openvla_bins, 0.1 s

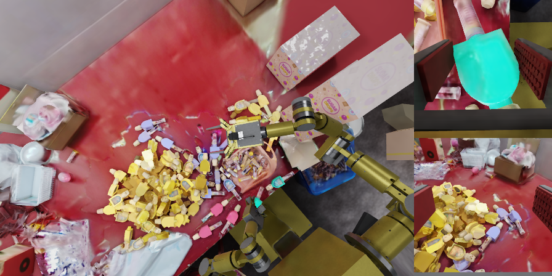R 8 13 889, -93 16 34, -14 -99 9, 82. L 251 325 1163, 30 -18 94, 65 76 -6, 54. Camera 1304, 0 -10 -100

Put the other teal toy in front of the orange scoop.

128 128 128 128 128 128 255 128 128 132 128 128 128 115
